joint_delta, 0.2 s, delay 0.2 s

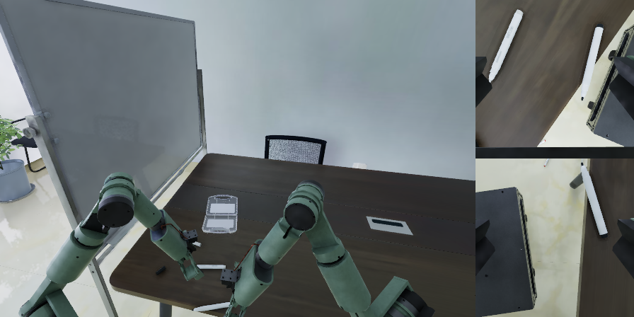R joints 144 -104 -104 -96 35 122 -20, 417 27 137, 6 40 -91, 99 -14 1, 75. L joints 41 94 -64 -106 -39 115 -2, 533 119 137, 16 -38 -91, -92 -39 0, 75. Torso joints 552. Base. Head 0 28. Camera 97 3 703, 89 0 -46, 0 -100 0

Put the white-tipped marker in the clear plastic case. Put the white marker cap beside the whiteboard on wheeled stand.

B521498506
